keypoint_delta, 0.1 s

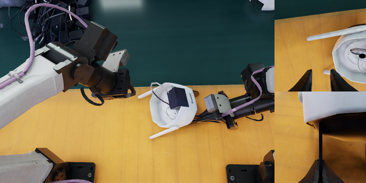R 113 650 170, -89 44 -14, -15 1 99, 3. L -89 564 228, 43 90 5, 90 -42 -12, 23. Camera 690, -10 92 38, 99 11 0

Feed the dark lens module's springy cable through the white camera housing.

R500500500499500505501500496 L504500511516485464511494441
